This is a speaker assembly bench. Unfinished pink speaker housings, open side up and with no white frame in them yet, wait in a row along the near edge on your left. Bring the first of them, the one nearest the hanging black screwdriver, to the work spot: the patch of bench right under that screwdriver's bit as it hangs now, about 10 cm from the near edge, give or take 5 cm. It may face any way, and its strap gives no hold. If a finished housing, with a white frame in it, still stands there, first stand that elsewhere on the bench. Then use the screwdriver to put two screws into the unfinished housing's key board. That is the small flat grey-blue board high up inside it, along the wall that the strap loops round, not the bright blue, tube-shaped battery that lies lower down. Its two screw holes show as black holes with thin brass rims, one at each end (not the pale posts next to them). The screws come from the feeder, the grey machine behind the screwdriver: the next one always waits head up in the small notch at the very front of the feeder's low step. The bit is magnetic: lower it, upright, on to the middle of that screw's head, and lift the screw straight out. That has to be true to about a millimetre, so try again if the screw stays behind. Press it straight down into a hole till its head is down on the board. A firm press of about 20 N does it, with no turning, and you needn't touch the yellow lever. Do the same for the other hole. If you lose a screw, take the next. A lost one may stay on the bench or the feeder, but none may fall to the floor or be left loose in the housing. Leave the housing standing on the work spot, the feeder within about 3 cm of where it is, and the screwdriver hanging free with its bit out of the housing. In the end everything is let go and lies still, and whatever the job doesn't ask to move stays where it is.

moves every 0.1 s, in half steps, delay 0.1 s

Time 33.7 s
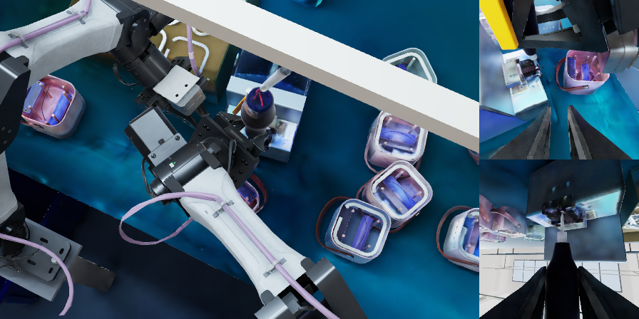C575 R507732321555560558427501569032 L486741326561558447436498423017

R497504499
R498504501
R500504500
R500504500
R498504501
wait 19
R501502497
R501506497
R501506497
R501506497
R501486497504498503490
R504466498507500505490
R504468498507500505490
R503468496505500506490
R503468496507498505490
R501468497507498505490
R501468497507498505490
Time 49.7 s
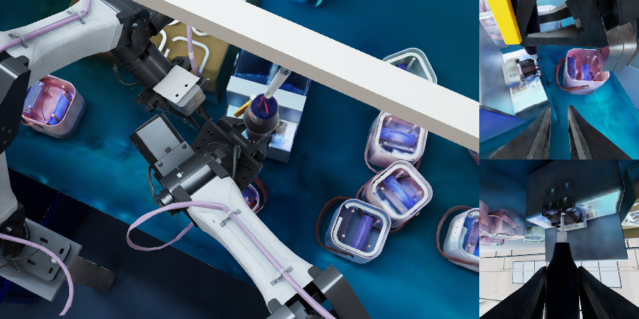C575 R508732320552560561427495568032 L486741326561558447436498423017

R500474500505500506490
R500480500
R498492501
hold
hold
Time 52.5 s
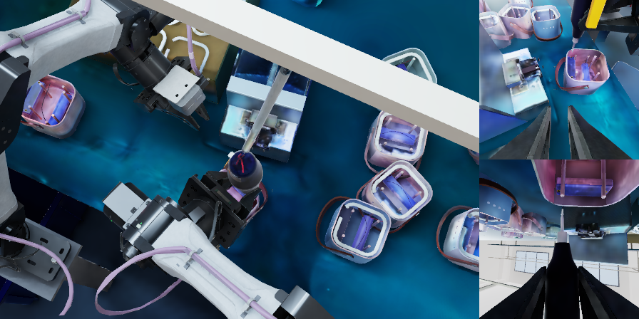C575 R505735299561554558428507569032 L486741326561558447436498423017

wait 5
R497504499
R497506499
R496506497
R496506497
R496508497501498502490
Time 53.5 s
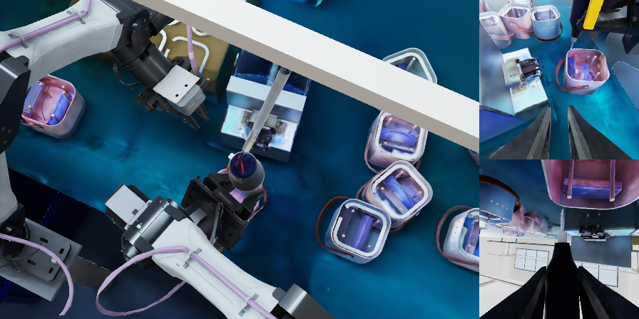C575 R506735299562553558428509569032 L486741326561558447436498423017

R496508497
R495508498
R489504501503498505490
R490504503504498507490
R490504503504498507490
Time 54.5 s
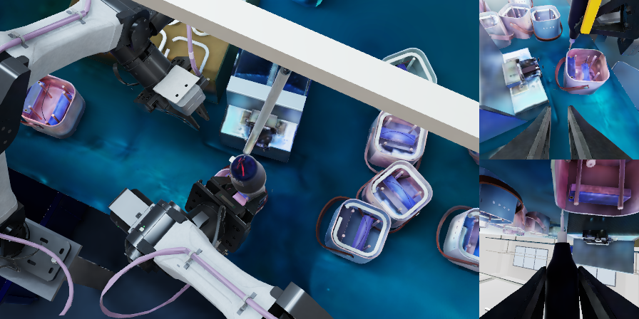C575 R507737298563552558428511568032 L486741326561558447436498423017

R487500502503500510490
R487500502502500508490
R489500501502500508490
R489500501502500508490
R491500500501500506490
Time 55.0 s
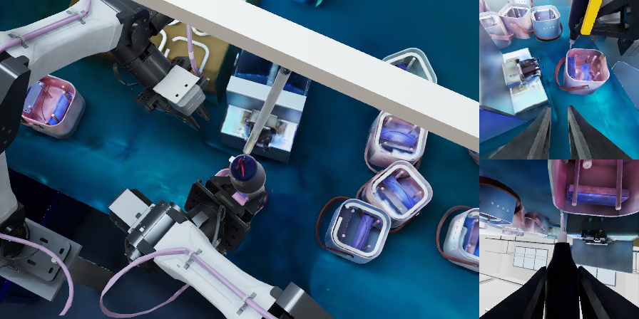C575 R507737299562552559427510568032 L486741326561558447436498423017

R491500500501500506490
R496496500
R501494502
R503494501
R503494501
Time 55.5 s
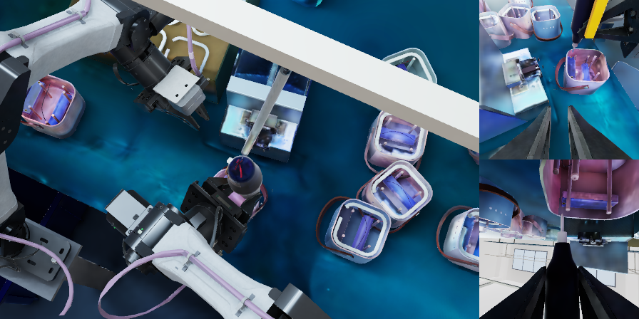C575 R505738298561553559427508568032 L486741326561558447436498423017

R503494501
R503494501
R503494501
R503494501
R503494501
R503494501
R503496501
R501496502
R501498502
R501498502503500501490
R499500503
R498502501
hold
R501504502
R501506502
R501506502
R501506502
R501506502
R502506499
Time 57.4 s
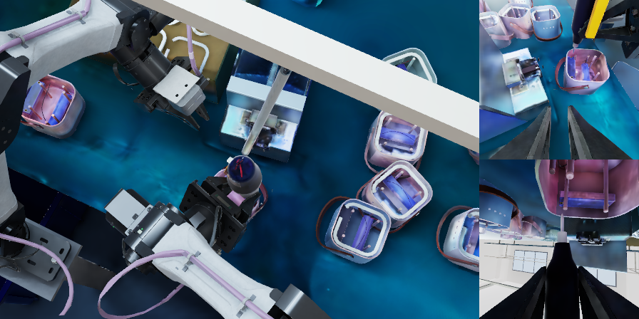C575 R504738299560554559427506568032 L486741326561558447436498423017

R504506498
R504506498
R504504498
hold
hold
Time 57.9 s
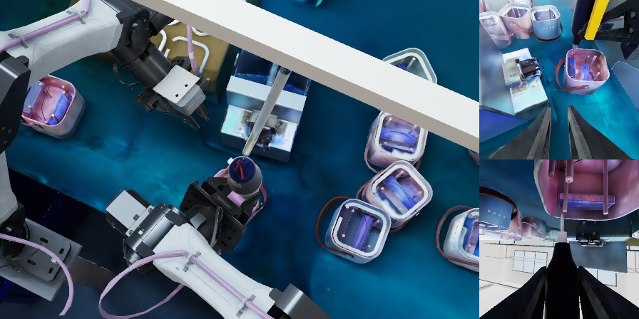C575 R505738298560554560427506568032 L486741326561558447436498423017

hold
hold
hold
R503502501
hold
R502502499
R502502499
R502504499
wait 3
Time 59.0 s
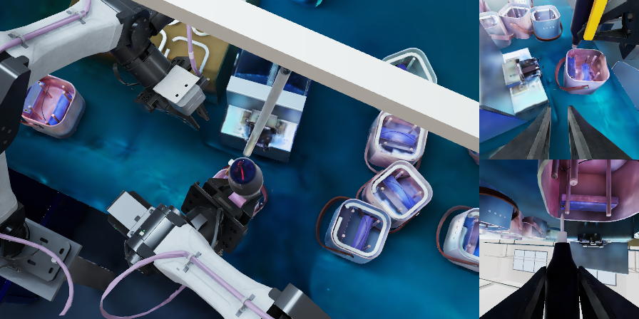C575 R505739298560553560427507568032 L486741326561558447436498423017

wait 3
R500502500501500502490
hold
hold
R498500501
hold
R498500501
hold
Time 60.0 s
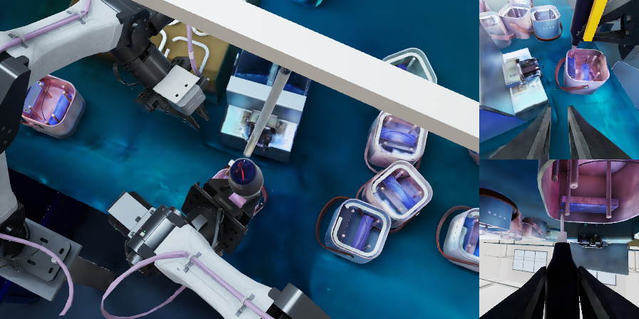C575 R505739298560553560427507568032 L486741326561558447436498423017

hold
hold
hold
R500502500
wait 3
R502504499
R502504499
hold
hold
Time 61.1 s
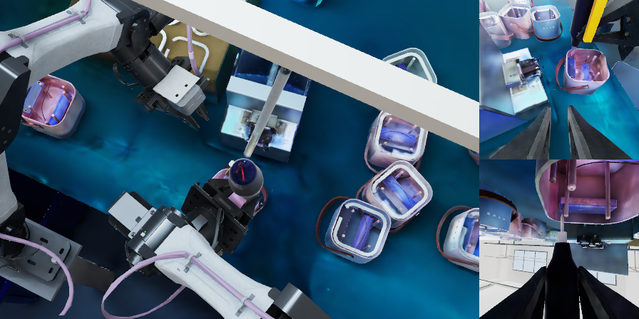C575 R505740298560553560427506568032 L486741326561558447436498423017

hold
hold
hold
hold
R502502499
hold
R502502499
R500502500
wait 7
R499504498
R499504498
R500504500
R500506500501500502490
R499508498
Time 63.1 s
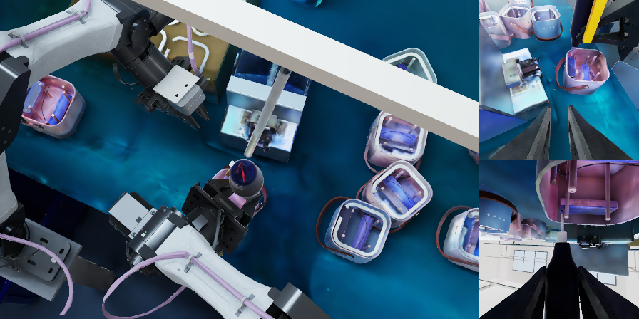C575 R505740298560553560427506568032 L486741326561558447436498423017

R500512496
R496512493501498502490
R493516490501496502490
R490520485500494500490
R494524483496494502490
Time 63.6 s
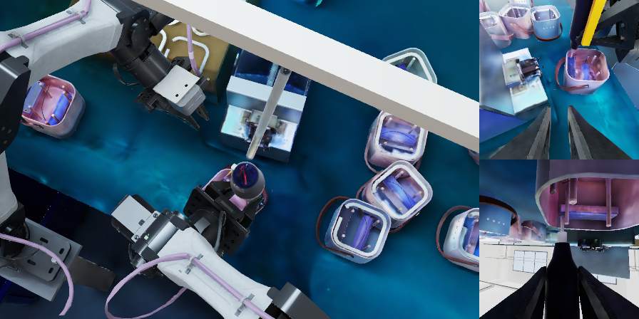C575 R506742298559553561426504568032 L486741326561558447436498423017

R493532481493494504490
R496536482488494508490
R496542479484494513490
R495546480483494511490
R493550477482496509490
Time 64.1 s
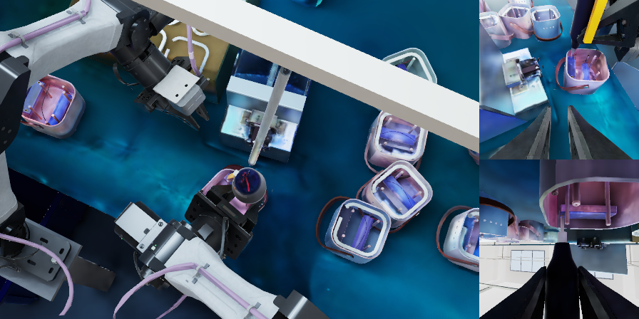C575 R506742297556551565424500565032 L486741326561559447436498423017

R491550478479496508490
R491550478479498508490
R496532488479502508490
R500516500479506506490
R497516499479506508490
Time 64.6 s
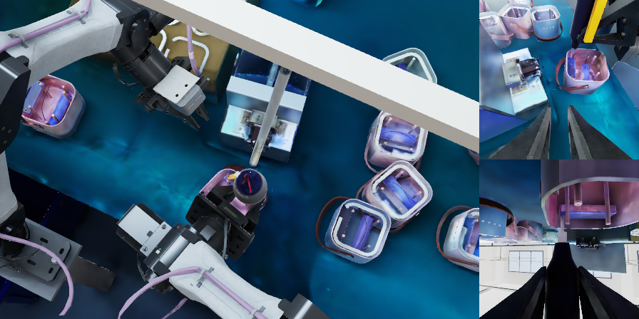C575 R506742297555552565424499565032 L486741326561559447436498423017

R496518496480504505490
R494518492486500503490
R494518492488500499490
R494518492488500499490
R494518492488500499490
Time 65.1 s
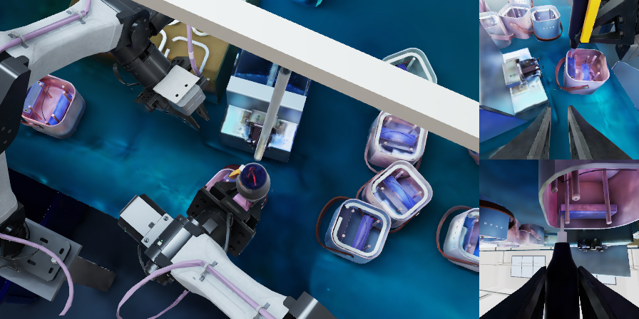C575 R506742298555556562425500566032 L486741326561558447436498423017

R494516492489500501490
R496516491489500501490
R496516493492500502490
R498516492492500502490
R498516492494500501490
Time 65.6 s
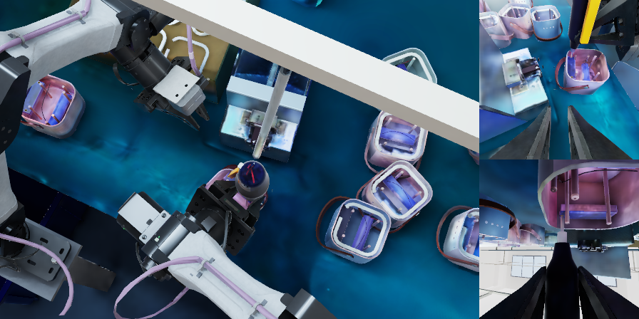C575 R506742298556556561426501567032 L486741326561558447436498423017

R498516492494500501490
R499516494494500501490
R499514494494498501490
R498516492494498501490
R499516494494498501490
R499514494494498501490
R499514494494498501490
R499514494494498501490
R502508499495500503490
R506500504495504503490
R509496509495504503490
R508490512495506503490
R508484512
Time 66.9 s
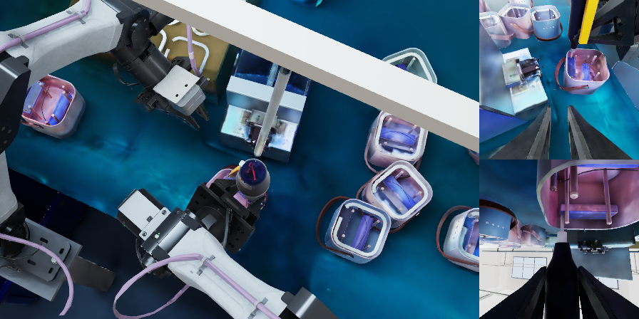C575 R506742299556559558427502568032 L486741326561559447436498423017

R506480513
R504474509
R502468508504500494490
R499458507503498492490
R502450508504498491490
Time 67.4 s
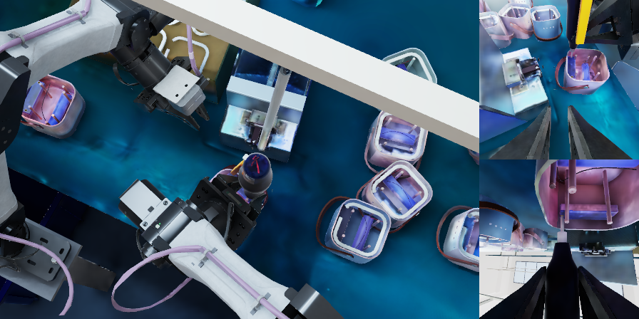C575 R507742299556563554428505569032 L486741326561559447436498423017

R504422512508498494490
R508396516513496496490
R508394543519496497490
R512396570522496496490
R515408589526496494490
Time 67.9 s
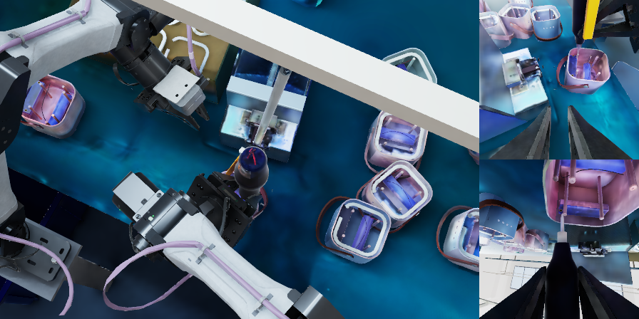C575 R504737299553569549427507568032 L486741326561559447436498423017

R518424594527498491490
R516442586525498488490
R511452566522496487490
R507452559522496487490
R510450555523496488490
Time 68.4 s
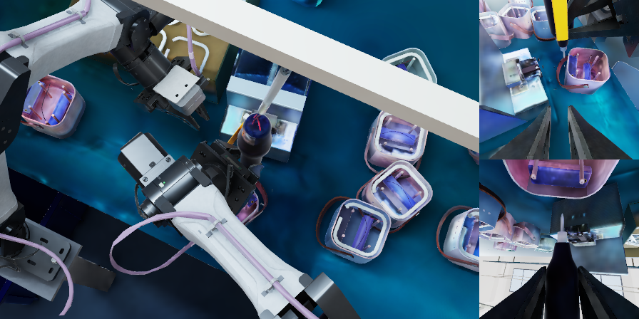C575 R505735309553569550427506568032 L486741326561559447436498423017

R510448560526498489490
R512448556526498489490
R512450555525500488490
R511450553523500488490
R512448555523500488490
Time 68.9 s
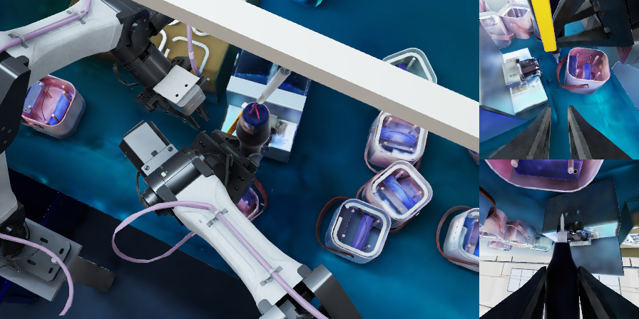C575 R505735314552569551426506568032 L486741326561559447436498423017

R514448551523500488490
R515446544523500488490
R514448538523500488490
R512448534523500488490
R512448534524500490490
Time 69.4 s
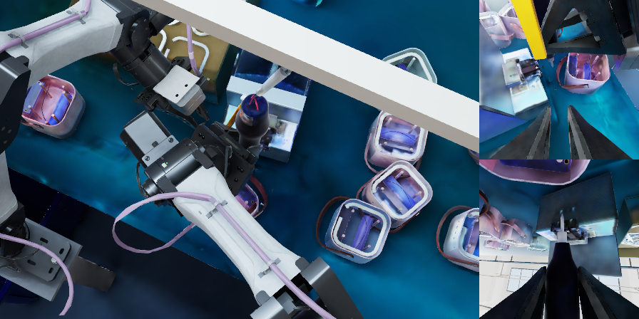C575 R505735316552569551426506567032 L486741326561559447436498423017

R512448534524500490490
R514448533524500490490
R514448529523502488490
R514450524521502489490
R514454520521504489490
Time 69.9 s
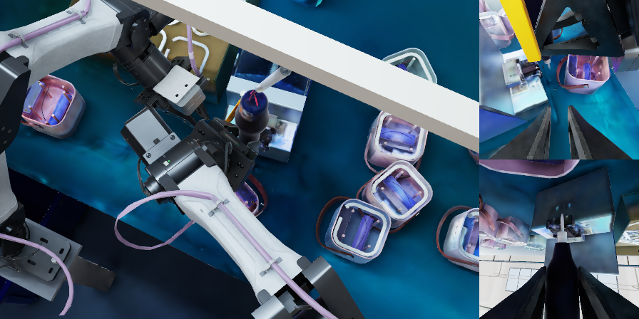C575 R505734318551567553425504567032 L486741326561559447436498423017

R513462513517504489490
R513468509513504491490
R512474505510502493490
R510480502506502495490
R506486499
